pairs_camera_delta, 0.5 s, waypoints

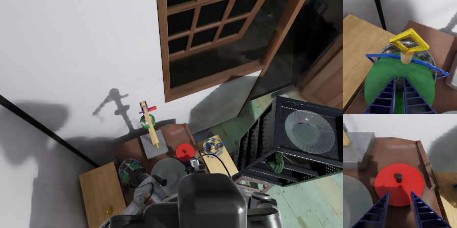R 116 285 1297, -33 -51 79, 92 -35 16, 40. L -236 350 1209, -57 -7 82, 60 -72 35, 15. Camera 1342, -1 -46 -89

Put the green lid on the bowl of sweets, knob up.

R: position x=+0 y=+0 z=+0 rotation rx=+0.1 ry=-0.1 rz=+0.0 grip=+1 | L: position x=-15 y=-19 z=+12 rotation rx=+0.1 ry=+0.1 rz=+0.2 grip=-15
